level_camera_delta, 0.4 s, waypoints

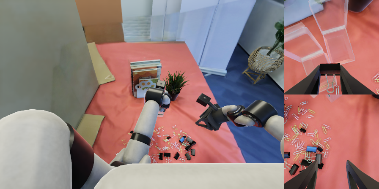R 266 543 365, -42 84 35, 64 0 77, 42. L 74 569 480, 10 83 54, 96 7 -28, 29. Base. Camera 684, 0 71 70, 100 0 0

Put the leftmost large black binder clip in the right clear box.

R500500500500500500501 L525491529506479499492
